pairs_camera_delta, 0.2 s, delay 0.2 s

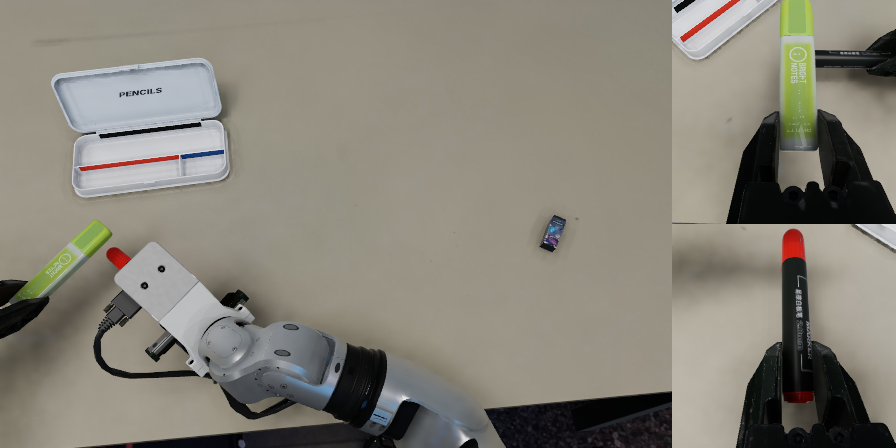R -181 87 636, -64 -20 75, 62 -70 35, 18. L -307 72 578, 51 -33 80, 79 54 -28, 24. Camera 665, 0 -44 -90

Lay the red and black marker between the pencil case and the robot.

R: position x=-29 y=+25 z=+23 rotation rx=+0.3 ry=-1.0 rz=-2.8 grip=-18 | L: position x=+0 y=+0 z=+0 rotation rx=-0.1 ry=+0.0 rz=+0.0 grip=-24
